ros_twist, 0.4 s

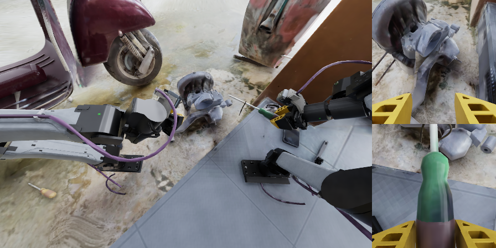R 166 -332 358, 31 48 -82, 83 -55 0, 30. L 155 59 391, 70 -49 -52, -57 -82 -1, 34. Camera -83 2 736, 49 4 -87, 4 -100 -2

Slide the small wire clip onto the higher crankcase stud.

right_twist: {linear: {x: -0.012, y: 0.148, z: 0.014}, angular: {x: 0.00, y: -0.01, z: 0.00}}
right_gripper: {position: 0.009}
left_twist: {linear: {x: 0.000, y: 0.000, z: 0.000}, angular: {x: 0.00, y: 0.00, z: 0.00}}
left_gripper: {position: 0.033}
